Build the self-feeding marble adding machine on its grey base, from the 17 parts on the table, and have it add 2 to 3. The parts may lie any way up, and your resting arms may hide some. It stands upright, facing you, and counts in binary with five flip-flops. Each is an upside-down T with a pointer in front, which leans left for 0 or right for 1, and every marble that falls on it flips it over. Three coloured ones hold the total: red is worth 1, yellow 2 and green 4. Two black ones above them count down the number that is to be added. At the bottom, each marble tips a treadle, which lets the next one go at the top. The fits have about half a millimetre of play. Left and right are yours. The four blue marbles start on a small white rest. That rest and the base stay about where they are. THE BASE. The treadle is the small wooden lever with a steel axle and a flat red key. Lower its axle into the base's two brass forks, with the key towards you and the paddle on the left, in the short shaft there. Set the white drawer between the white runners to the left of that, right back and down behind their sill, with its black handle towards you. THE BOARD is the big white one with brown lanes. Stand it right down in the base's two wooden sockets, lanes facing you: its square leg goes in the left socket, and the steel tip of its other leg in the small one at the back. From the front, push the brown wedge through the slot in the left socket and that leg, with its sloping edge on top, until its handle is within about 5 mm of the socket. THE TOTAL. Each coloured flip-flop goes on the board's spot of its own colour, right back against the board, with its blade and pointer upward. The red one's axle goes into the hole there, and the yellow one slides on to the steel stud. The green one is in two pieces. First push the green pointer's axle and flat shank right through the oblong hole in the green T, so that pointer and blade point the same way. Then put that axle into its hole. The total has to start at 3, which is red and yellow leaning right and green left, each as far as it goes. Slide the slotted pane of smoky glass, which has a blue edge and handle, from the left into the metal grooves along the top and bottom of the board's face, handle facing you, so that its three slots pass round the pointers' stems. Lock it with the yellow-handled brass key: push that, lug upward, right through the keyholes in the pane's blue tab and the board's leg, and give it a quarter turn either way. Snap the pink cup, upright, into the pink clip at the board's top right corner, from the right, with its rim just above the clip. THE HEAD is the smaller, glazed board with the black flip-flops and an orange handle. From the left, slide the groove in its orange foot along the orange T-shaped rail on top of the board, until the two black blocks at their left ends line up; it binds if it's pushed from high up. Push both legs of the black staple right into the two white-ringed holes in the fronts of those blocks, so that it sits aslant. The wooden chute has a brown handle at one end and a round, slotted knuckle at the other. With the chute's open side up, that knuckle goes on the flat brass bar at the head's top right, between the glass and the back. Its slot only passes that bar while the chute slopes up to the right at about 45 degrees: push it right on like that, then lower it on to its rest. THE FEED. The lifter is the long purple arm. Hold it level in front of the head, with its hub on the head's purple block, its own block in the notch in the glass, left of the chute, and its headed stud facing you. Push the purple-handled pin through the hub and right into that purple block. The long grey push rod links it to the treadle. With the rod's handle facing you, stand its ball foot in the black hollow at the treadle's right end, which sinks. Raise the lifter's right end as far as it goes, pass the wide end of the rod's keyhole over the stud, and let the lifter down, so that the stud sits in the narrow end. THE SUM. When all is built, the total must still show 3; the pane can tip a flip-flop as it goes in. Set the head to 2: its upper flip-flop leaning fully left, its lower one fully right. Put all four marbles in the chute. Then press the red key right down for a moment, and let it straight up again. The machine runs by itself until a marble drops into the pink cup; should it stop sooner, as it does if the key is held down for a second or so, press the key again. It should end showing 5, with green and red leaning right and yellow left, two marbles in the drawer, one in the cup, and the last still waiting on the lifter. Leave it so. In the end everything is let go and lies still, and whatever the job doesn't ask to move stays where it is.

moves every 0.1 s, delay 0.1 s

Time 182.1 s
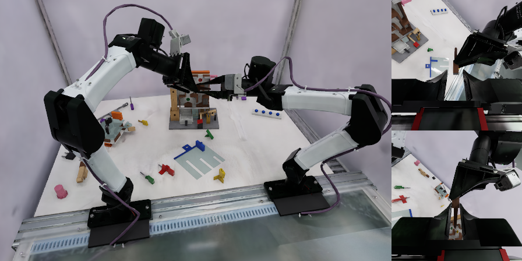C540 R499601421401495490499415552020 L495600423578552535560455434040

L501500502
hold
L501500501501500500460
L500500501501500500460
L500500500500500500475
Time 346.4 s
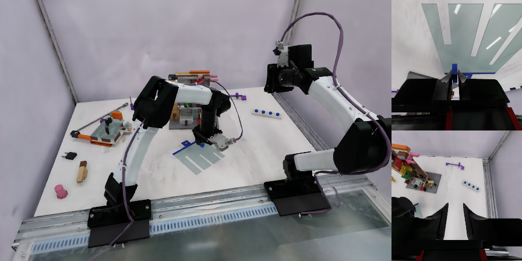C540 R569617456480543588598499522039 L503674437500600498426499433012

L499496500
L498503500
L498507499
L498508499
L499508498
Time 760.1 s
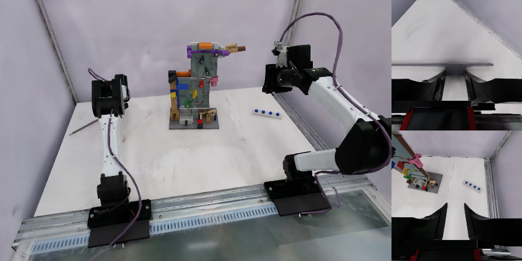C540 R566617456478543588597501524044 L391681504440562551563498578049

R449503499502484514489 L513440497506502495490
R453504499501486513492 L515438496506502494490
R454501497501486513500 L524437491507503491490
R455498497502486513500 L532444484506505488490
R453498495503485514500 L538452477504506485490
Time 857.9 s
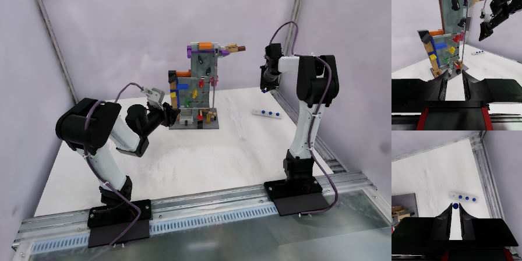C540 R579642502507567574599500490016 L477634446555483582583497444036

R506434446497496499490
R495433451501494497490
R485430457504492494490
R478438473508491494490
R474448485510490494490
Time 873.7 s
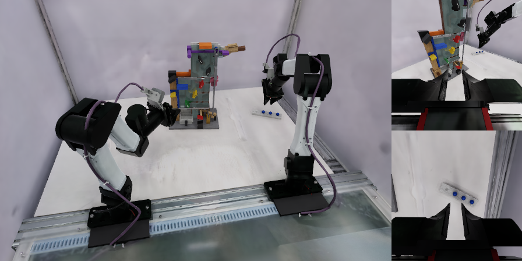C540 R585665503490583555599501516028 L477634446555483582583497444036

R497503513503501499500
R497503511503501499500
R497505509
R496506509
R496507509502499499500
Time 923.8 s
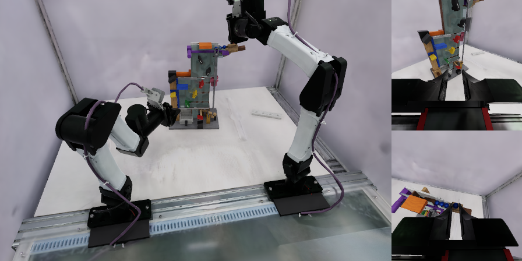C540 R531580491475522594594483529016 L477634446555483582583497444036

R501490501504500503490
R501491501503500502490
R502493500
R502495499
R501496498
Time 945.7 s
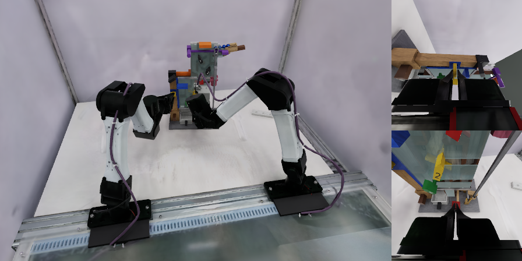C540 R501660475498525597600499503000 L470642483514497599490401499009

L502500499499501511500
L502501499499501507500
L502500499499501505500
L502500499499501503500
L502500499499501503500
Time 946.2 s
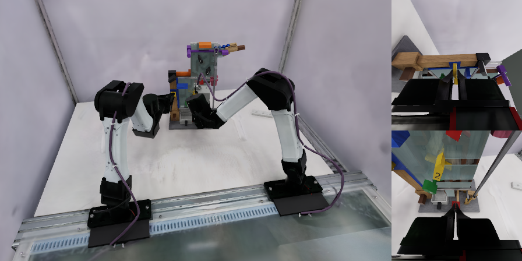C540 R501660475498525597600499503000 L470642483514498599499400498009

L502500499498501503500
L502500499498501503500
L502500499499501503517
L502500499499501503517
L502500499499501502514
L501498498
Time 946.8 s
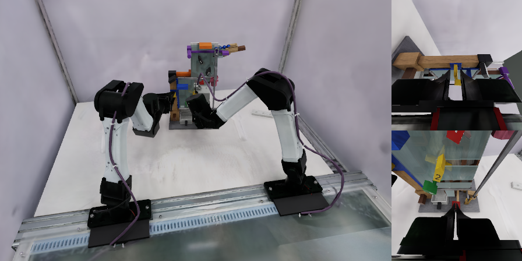C540 R501660475498525597600499503000 L471643484514500599501400500025

L501495498
L501493498
L500493498
L500494498
L500497499
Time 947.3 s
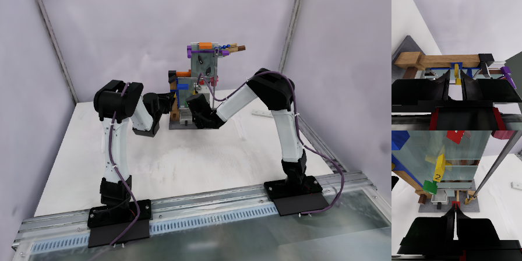C540 R501660475498525597600499503000 L471643483515501599502400501025

L500496485502500499500
L501495472503500499500
L501495462504501503511
L501494462506502507510
L505493470509503513507
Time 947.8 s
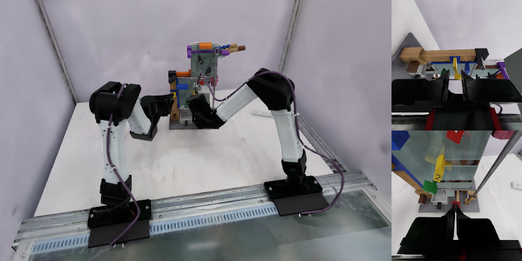C540 R501660475498525597600499503000 L470642476516500599503400499032

L507496476511504518500
L509497480512504522500
L509498480513505524500
L509496480514504525500
L508495480514504525500
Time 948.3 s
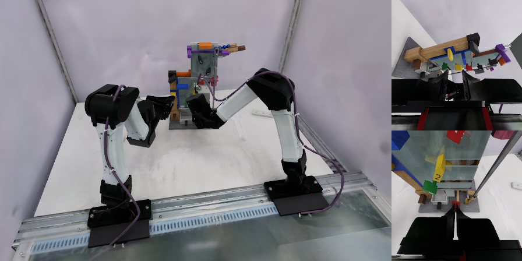C540 R501660475498525597600499503000 L471640468520492598523404487036

L508495480514504526500
L508496480514504526500
L506500484512503525500
L503504487510502525500
L504506487509502525500
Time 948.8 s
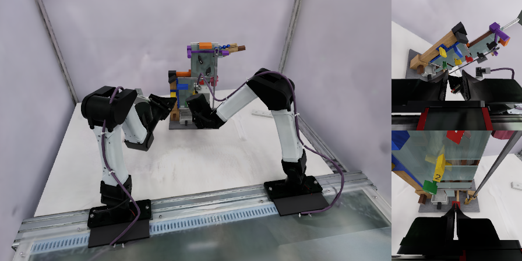C540 R501660475498525597600499503000 L472637462528483595549418471036

L505504484510503525500
L506504483509503523500
L508505483508504520500
L509506484507504518500
L510508483506505516500
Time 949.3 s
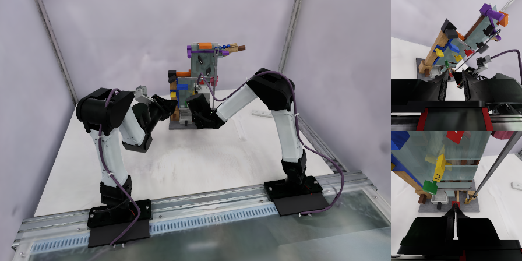C540 R501660475498525597600499503000 L474635457536480591569439460036

L509509482506505519500
L508508482507505521500
L508506481509505523500
L508509482508504524500
L507515486504503519500
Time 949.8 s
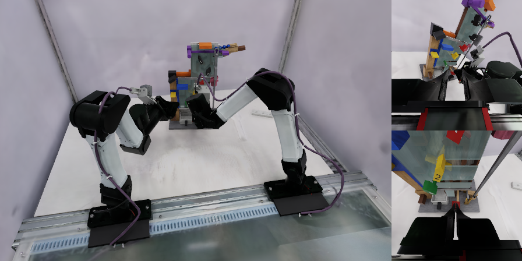C540 R501660475498525597600499503000 L475632452545477586578462450036

L506517488502503519500
L505518490502502518500
L504518491501502516500
L504516491501502515500
L504516492501501515500
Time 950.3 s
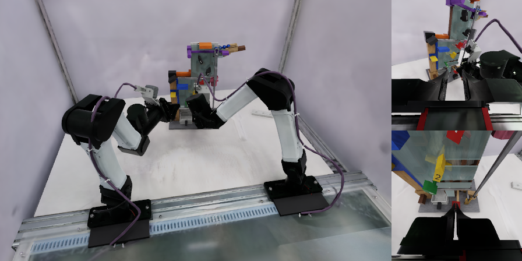C540 R501660475498525597600499503000 L476631449550477583582483446036

L503515492501501515500
L503515492501501514500
L503518495499501511500
L503521496496501508500
L503522498494501505500
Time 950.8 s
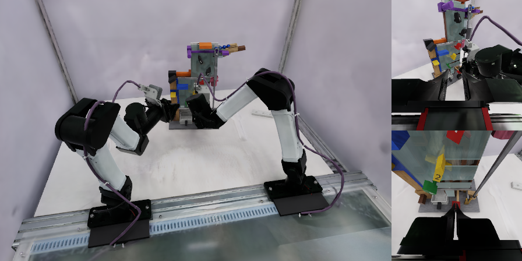C540 R501660475498525597600499503000 L476629447553477581583498445036

L503522498493501503500
L503520498494501502500
L503519498494501501500
L502517498494500501500
L502514500495500501500
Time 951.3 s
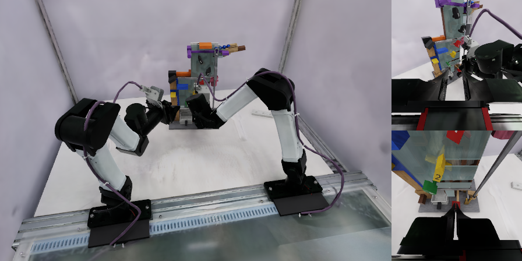C540 R501660475498525597600499503000 L477631446554479581583499444036

L501510501496500501500
L499506502
L499503501
hold
L499498501
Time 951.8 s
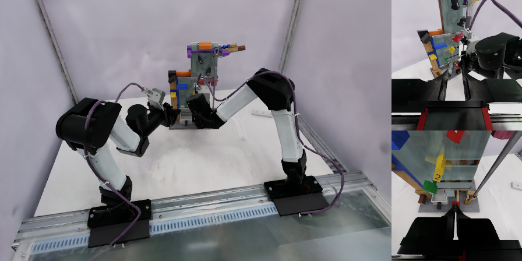C540 R501660475498525597600499503000 L478635446555484582583498444036

L499498501
L499498501
hold
L499498500
hold
R503512499
R505524498499500498500
R504529498
R500528501
R498525502
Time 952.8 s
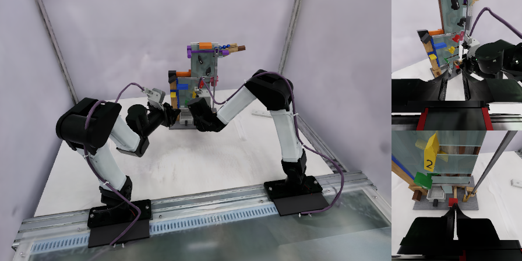C540 R503667474498527596600496503000 L478635446555484582583498444036

R498523503
R498516503
R498513502
R499499501
R499485501500500500500
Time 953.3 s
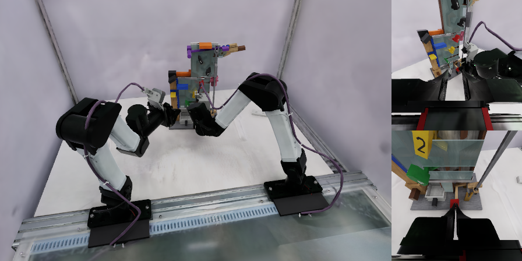C540 R502669475498525597600499502000 L478635446555484582583498444036

R498472502
R496459503501500501500
R494459504
R493466504502500503500
R496480503
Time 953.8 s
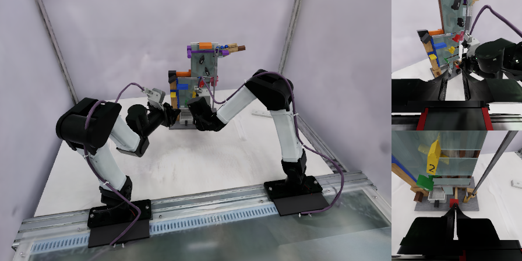C540 R502662475498525597600499502000 L478635446555484582583498444036

R497490502
R497490502
R495488503
R495487503502500503500
R495487503502500503500
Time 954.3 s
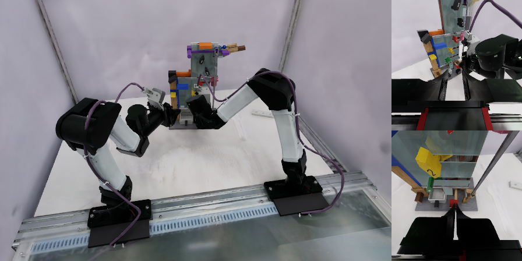C540 R503661475498527596600497502000 L477634446555484582583498444036

R496490503502500503500
R498492502
R499495501
R499498500
hold
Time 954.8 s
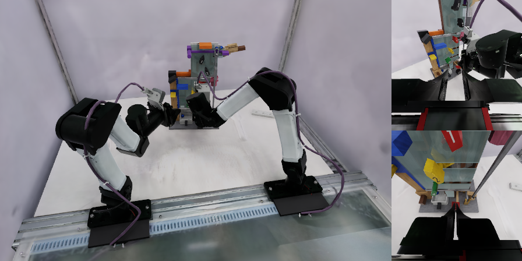C540 R502658475498525597600499502000 L477634446555483582583498444036

hold
hold
hold
hold
hold
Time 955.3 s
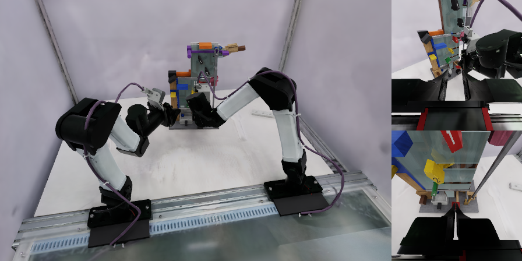C540 R501658475498525597600499502000 L477634446555483582583498444036

R513497494
R526495487500500501500
R528496486
R534495485499499500536
R536497488499499499536
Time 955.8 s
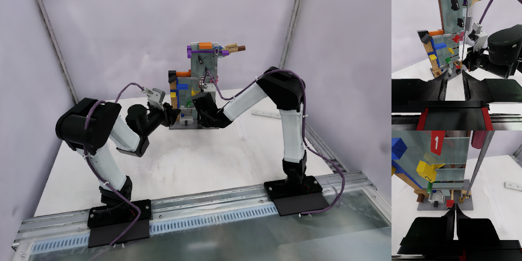C540 R508654472498523597600502502006 L477634446555483582583498444036

R542504486498499497530
R544505487498498497500
R543505489498498498500
R542507490498497497500
R539508492498497497500
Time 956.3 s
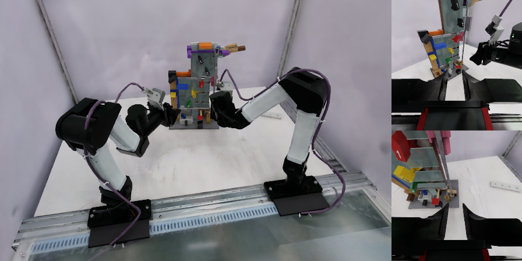C540 R524652468499523597600502500036 L477634446555483582583498444036

R532509493498496497500
R526511493497496497500
R520512494497496497500
R515513494497496497500
R513514494497497497500
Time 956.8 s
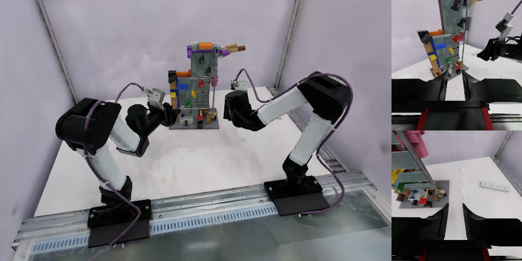C540 R537650467499522597600502500036 L477634446555483582583498444036

R511514494497497497500
R510513495497497497500
R510512495497498497500
R510512495497498497500
R510513495497498497500
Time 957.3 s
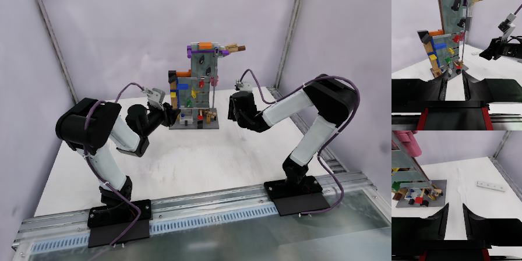C540 R540650466499522597600502501036 L477634446555483582583498444036

R509515495497498497500
R506515496496498497500
R502514496497497497500
R501513496497497497500
R501513496497498497500
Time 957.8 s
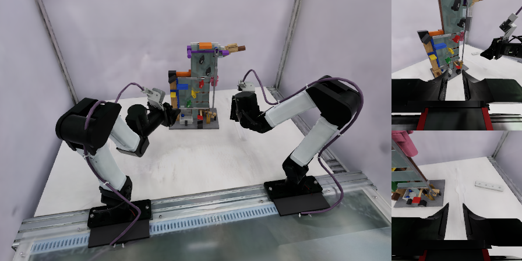C540 R542651466499522597600502501036 L477634446555483582583498444036

R501513496497498497500
R501512497497498498500
R501509498498499498500
R500506499
R500504500
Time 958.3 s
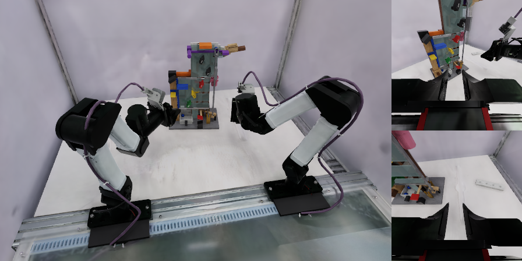C540 R543653465498524597600500502036 L477634446555483582583498444036

R500503500
R500503500
hold
hold
hold
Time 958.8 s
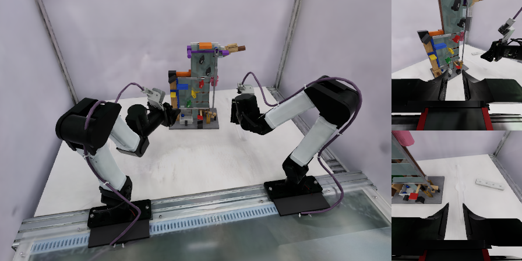C540 R543654465498525597600499502036 L477634446555483582583498444036

hold
hold
hold
hold
hold
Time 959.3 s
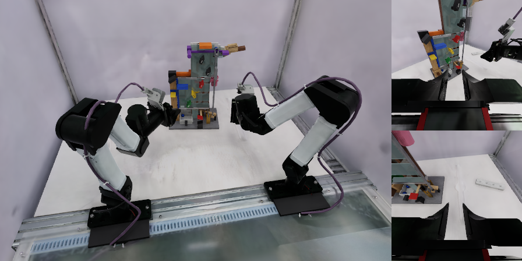C540 R543654465498525597600499502036 L477634446555483582583498444036

hold
hold
hold
hold
hold
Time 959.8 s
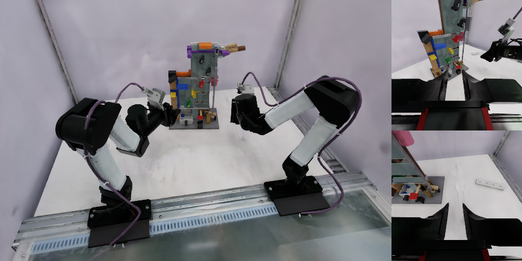C540 R543654465498525597600499502036 L477634446555483582583498444036

hold
hold
hold
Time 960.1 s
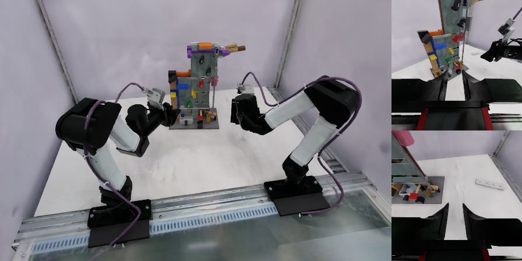C540 R543654465498525597600499502036 L477634446555483582583498444036

hold
hold
hold
hold
hold
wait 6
done
